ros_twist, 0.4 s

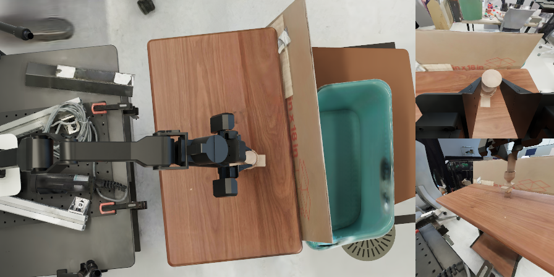R 645 -30 165, 78 -5 -63, -2 -100 5, 28. Camera 558 -137 1533, 0 11 -99, 100 -6 -1

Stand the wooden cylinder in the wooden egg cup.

twist: {linear: {x: -0.001, y: 0.001, z: -0.038}, angular: {x: 0.00, y: 0.02, z: 0.04}}
gripper: {position: 0.022}
